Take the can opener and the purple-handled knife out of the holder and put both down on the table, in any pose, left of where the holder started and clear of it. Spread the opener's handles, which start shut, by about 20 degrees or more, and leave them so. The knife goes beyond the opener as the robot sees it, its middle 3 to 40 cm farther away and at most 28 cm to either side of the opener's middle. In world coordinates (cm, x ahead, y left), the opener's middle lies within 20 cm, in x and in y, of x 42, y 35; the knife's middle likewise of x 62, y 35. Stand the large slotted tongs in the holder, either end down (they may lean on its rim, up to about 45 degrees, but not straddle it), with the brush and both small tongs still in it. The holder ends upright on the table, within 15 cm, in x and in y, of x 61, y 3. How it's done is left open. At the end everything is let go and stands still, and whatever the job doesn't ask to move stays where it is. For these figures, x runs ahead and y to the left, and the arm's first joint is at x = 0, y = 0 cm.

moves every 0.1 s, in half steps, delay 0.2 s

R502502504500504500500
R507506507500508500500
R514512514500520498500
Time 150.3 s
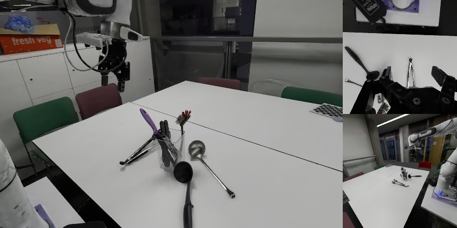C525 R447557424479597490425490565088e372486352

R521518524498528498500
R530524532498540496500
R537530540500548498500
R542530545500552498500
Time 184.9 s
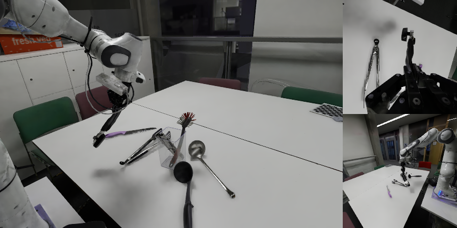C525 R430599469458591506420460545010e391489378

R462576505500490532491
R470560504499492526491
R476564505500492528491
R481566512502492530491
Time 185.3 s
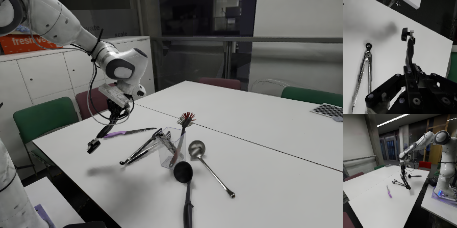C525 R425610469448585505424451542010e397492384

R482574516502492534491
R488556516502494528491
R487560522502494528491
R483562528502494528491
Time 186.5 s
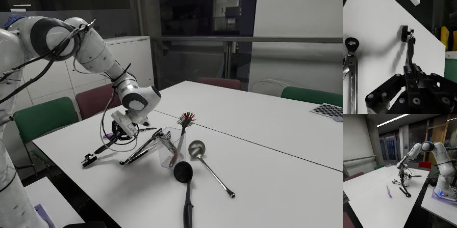C525 R419637476429570503436434539010e415509402

R483510524501498506491
R485510524
R485512524
R485512524
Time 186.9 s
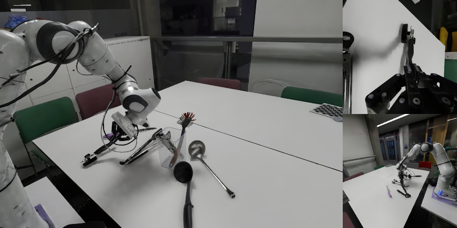C525 R417639478428570502436433538010e416511404

R485512524
R487514524
R487512522
R488512520
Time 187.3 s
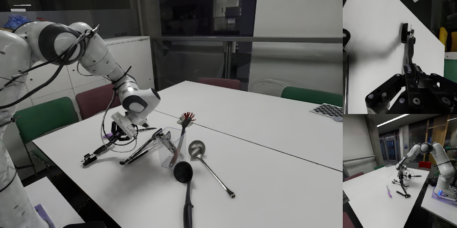C525 R416640479428569502436433537010e416511404

R490512517
R490512515
R492510515
R492510515
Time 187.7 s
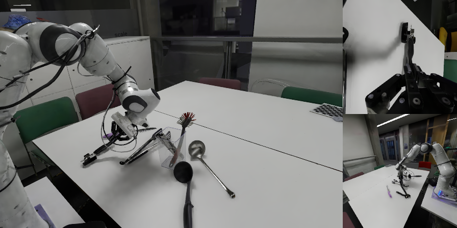C525 R416640480428569502436433537010e416512405

R492510513
R495508509
R496506502
hold
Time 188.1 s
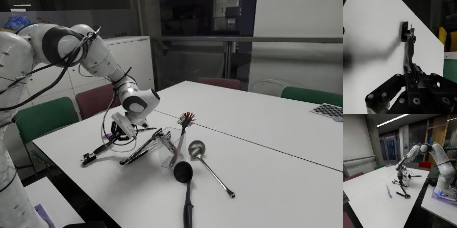C525 R415641482427569503437432537010e417513406

R499500496
R499500496
R499500494
R499500494
R499500494
R499500494
R499500494
R499500496
R499500496500498500531
R499500496500498500531
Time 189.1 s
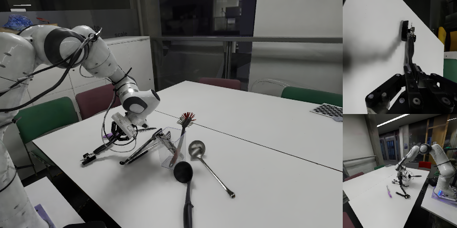C525 R415641482427568503437432538010e417514406

R499500496500498500529
R502496498500498500520
R504492499502498500512
R504490499
